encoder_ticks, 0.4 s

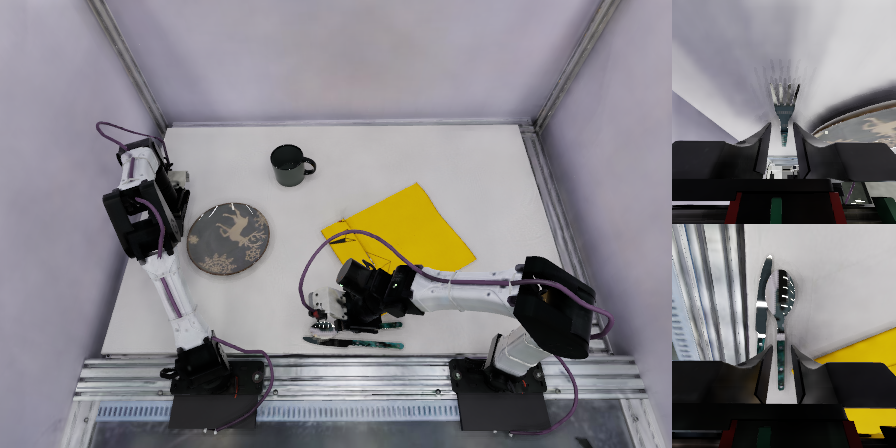R joints 65 90 49 -22 -13 -26, 111 2 38, -3 50 -87, 100 8 1, 30. L joints 22 139 117 -73 -3 22, 376 479 12, -12 1 -99, -1 -100 0, 36. Camera -169 26 956, 51 2 -86, 0 -100 -2
2793,3073,2607,1793,1898,1755,30,2298,3633,3382,1213,2018,2299,36

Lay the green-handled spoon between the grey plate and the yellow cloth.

2807,3124,2590,1870,1907,1771,30,2297,3556,3381,1216,2023,2293,37
